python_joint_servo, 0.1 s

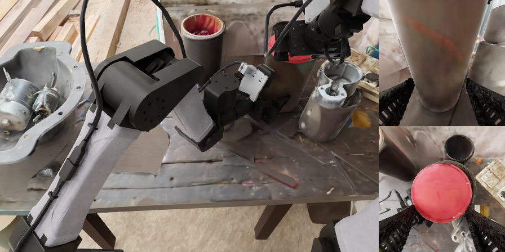R joints -1 90 75 -42 -3 -5, 402 -223 182, 54 5 -84, 9 -100 -1, 90. L joints -42 142 69 69 11 1, 420 -197 65, 60 -80 -6, -80 -60 0, 94. Camera -85 -8 548, 62 3 -79, 3 -100 -1
right.servo_j([-0.010, 1.569, 1.302, -0.736, -0.061, -0.084])
right.gripper.move(0.090)
left.servo_j([-0.740, 2.473, 1.213, 1.200, 0.184, 0.021])
left.gripper.move(0.094)

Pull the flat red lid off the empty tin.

right.servo_j([-0.010, 1.569, 1.303, -0.736, -0.059, -0.085])
right.gripper.move(0.080)
left.servo_j([-0.740, 2.494, 1.240, 1.170, 0.186, 0.020])
